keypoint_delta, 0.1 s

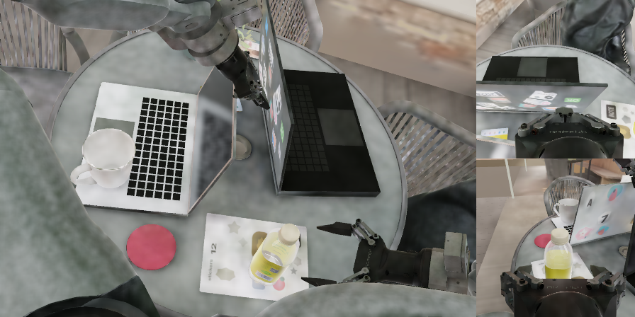R 277 711 317, -81 50 31, 35 0 94, 98. L 193 642 567, 64 77 8, 14 -1 -99, 0. Camera 857, 17 81 56, 98 -21 0

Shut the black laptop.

R500500500502500504498500495 L499499501500500502500500502
